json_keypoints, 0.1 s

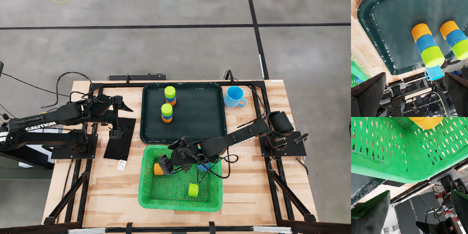R -66 56 159, 26 70 -66, -74 59 33, 62. L 81 207 193, 21 -69 -69, 95 -1 31, 61. Camera -301 4 1036, 42 1 -91, -1 -100 -1
{"right": {"points": [-97.2, -27.6, 238.1, -35.5, 32.4, 145.1, -95.7, 80.5, 172.0]}, "left": {"points": [55.1, 290.0, 275.6, 119.3, 206.3, 205.5, 42.2, 207.5, 180.4]}}

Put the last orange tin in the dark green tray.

{"right": {"points": [-123.8, -13.8, 221.5, -55.7, 50.4, 135.9, -125.8, 91.2, 150.3]}, "left": {"points": [55.1, 290.0, 275.6, 119.9, 206.3, 205.7, 41.7, 207.5, 180.2]}}
